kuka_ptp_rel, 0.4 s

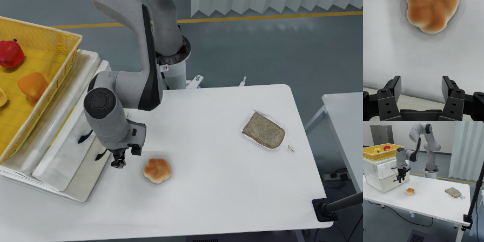R joints -24 30 6 -105 -11 133 -133, 606 -224 119, -4 -9 -100, 97 -23 -2, 52. Camera 939 -54 862, -50 5 -87, 16 99 -3

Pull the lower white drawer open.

PTP_REL {A1 0.33, A2 6.78, A3 0.98, A4 1.14, A5 -1.11, A6 5.56, A7 0.87}
GRIP(52.1)
